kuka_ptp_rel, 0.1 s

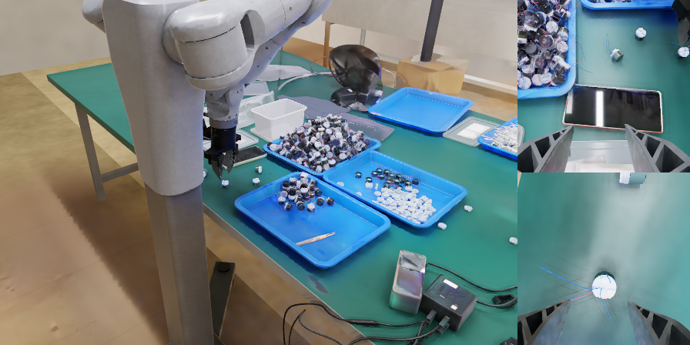R joints 15 -100 -46 -115 98 39 -10, 174 44 49, 0 0 -100, 94 34 0, 39. L joints -45 -32 82 -104 -57 -10 -43, 335 220 157, 0 -58 -82, -100 0 0, 37. Camera -391 -798 651, 55 66 -51, 77 -63 0

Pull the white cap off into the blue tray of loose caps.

R: PTP_REL {A1 -0.29, A2 -0.12, A3 -0.26, A4 0.23, A5 -0.18, A6 -0.18, A7 -0.04}
R: GRIP(37.8)
L: GRIP(37.5)
